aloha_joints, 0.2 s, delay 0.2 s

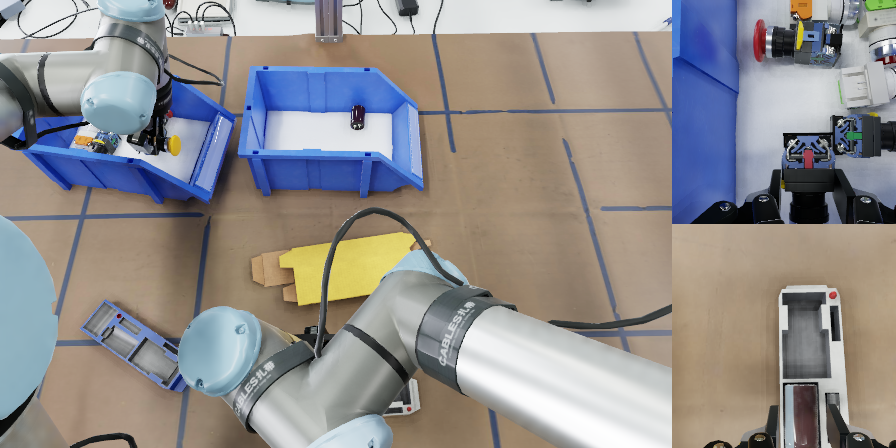R joints 139 -78 116 -113 -104 140, 231 -1 75, 0 -34 -94, -100 -2 1, 36. L joints -89 -119 -91 -58 105 -77, 657 326 97, 2 27 -96, 98 -19 -3, 39. Camera 152 2 771, 44 -1 -90, -2 -100 0
[-1.548, -2.081, -1.586, -1.008, 1.830, -1.351, 0.45, 2.425, -1.360, 2.016, -1.969, -1.811, 2.438, 0.41]

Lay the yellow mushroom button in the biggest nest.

[-1.548, -2.073, -1.578, -1.019, 1.830, -1.351, 0.26, 2.425, -1.360, 2.016, -1.969, -1.811, 2.438, 0.41]
